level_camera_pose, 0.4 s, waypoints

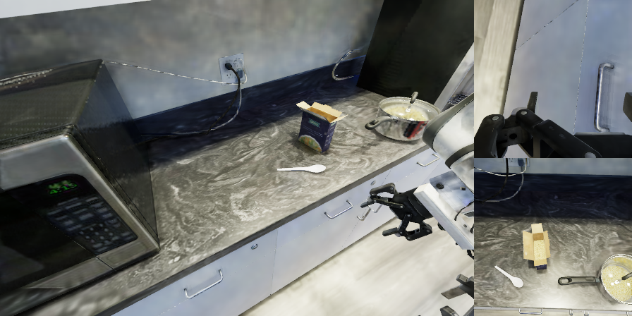R 351 542 299, -60 79 13, -49 -49 72, 88. Camera 464, -6 66 75, 100 9 0
R588636325440579513451451572088

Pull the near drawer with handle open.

R589641329439577519460450576088
